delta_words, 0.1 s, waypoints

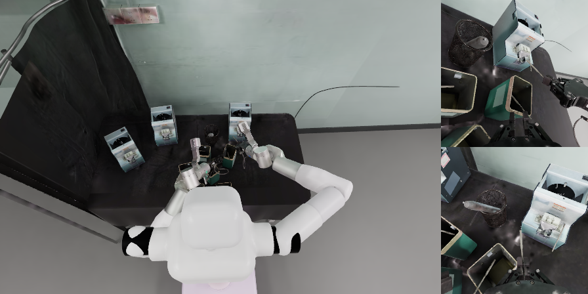R 112 1150 656, -33 67 66, 88 -3 47, 2. L 12 1159 579, 51 53 68, 77 -63 -9, 13. Camera 1319, 1 88 48, 100 -1 0

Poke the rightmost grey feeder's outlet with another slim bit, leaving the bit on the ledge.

R right 14 down 18 away 17 tipaway 1 cw 4 tipleft 1 close 2 L right 18 up 3 near 6 tipnear 9 ccw 10 tipright 4 open 1
